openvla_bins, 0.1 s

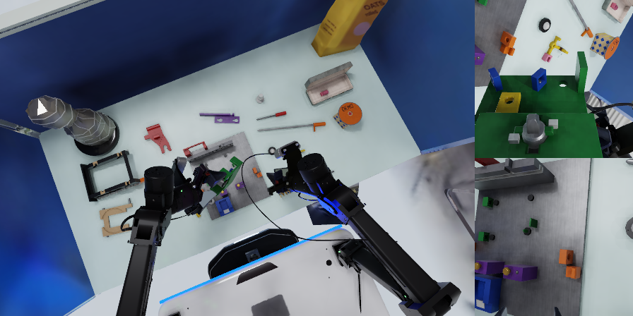R 105 45 822, -58 -15 80, 79 -31 52, 28. L -51 68 751, 70 -24 67, 36 -70 -62, 68. Camera 968, 0 -15 -99

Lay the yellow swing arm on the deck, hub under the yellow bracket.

137 123 134 126 137 129 82 128 128 128 128 128 128 78
